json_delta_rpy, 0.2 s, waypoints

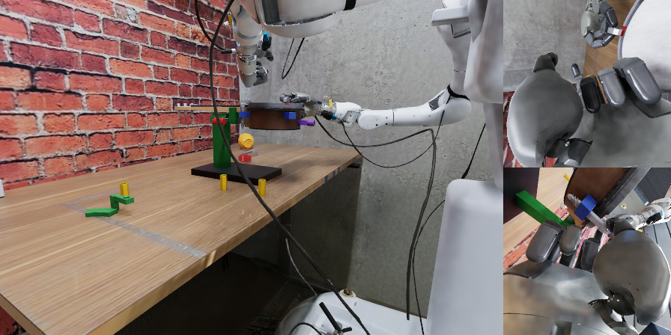R 448 -79 253, -2 98 -19, -100 -2 0, 10, tips -59 -153 225, -58 -170 224, -30 -140 134, -6 -137 139, 10 -146 127. L 497 -29 364, -31 -95 -1, 53 -17 -83, 29, tips -60 151 218, -58 190 218, -28 153 120, -7 157 116, 12 161 110. Camera 28 820 242, 52 -83 -22, -85 -53 0

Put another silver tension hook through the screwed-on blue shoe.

{"right": {"position": {"x": -0.4, "y": 0.7, "z": -4.6}, "rotation": {"roll": 0.1, "pitch": -0.1, "yaw": 0.2}, "grip": 0.00, "thumb": {"thumb_x": -0.1, "thumb_y": 0.1, "thumb_z": 0.1}, "middle": {"middle_x": 0.0, "middle_y": -0.1, "middle_z": -0.2}}, "left": {"position": {"x": 0.1, "y": 0.1, "z": 0.3}, "grip": 0.33, "thumb": {"thumb_x": 0.0, "thumb_y": 0.3, "thumb_z": -0.1}, "index": {"index_x": 0.2, "index_y": -0.6, "index_z": -0.1}, "middle": {"middle_x": 0.0, "middle_y": 0.1, "middle_z": -0.1}, "ring": {"ring_x": 0.0, "ring_y": -0.1, "ring_z": 0.1}}}
